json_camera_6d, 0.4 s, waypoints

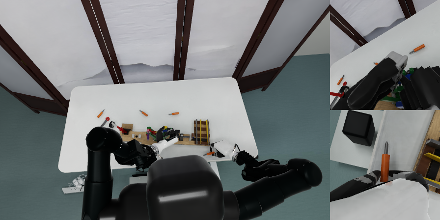R 267 246 1116, -47 54 70, -32 -84 44, 12, tips -18 144 184, -14 176 188, -25 143 149, -46 148 144, -68 151 138. L 1 94 1034, -21 -57 79, 86 28 43, 15, tips 45 122 189, 45 179 195, 49 130 149, 69 135 140, 89 138 130. Camera 1143, 0 -47 -88
{"right": {"position": [0.267, 0.246, 1.116], "rotation": [-0.823, 0.014, -0.568, -0.316, -0.842, 0.437], "gripper": 0.012, "thumb": [-0.018, 0.144, 0.184], "index": [-0.014, 0.176, 0.188], "middle": [-0.025, 0.143, 0.149], "ring": [-0.046, 0.148, 0.144], "little": [-0.068, 0.151, 0.138]}, "left": {"position": [0.001, 0.094, 1.034], "rotation": [0.473, -0.768, -0.431, 0.855, 0.282, 0.435], "gripper": 0.015, "thumb": [0.045, 0.122, 0.189], "index": [0.045, 0.179, 0.195], "middle": [0.049, 0.130, 0.149], "ring": [0.069, 0.135, 0.140], "little": [0.089, 0.138, 0.130]}}

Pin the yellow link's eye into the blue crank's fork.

{"right": {"position": [0.267, 0.246, 1.116], "rotation": [-0.822, 0.012, -0.569, -0.314, -0.843, 0.437], "gripper": 0.000, "thumb": [-0.018, 0.143, 0.184], "index": [-0.014, 0.176, 0.188], "middle": [-0.025, 0.143, 0.149], "ring": [-0.046, 0.148, 0.144], "little": [-0.068, 0.151, 0.138]}, "left": {"position": [0.001, 0.095, 1.038], "rotation": [0.471, -0.766, -0.437, 0.857, 0.280, 0.432], "gripper": 0.000, "thumb": [0.045, 0.122, 0.189], "index": [0.045, 0.178, 0.195], "middle": [0.049, 0.130, 0.149], "ring": [0.069, 0.135, 0.140], "little": [0.089, 0.138, 0.130]}}
